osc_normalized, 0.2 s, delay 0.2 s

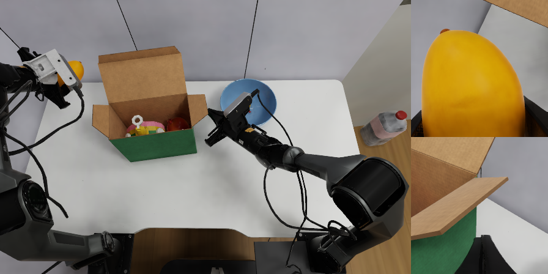R 373 2 200, 69 67 -26, 70 -72 0, 0. L 429 402 314, 61 -8 -78, -69 -53 -49, 62. Camera 1 -3 862, 41 3 -91, 0 -100 -4

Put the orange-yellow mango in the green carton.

[0.000, 0.000, 0.000, 0.000, 0.000, 0.000, 1.00, -0.030, -0.181, 0.024, -0.016, -0.002, -0.081, -0.10]
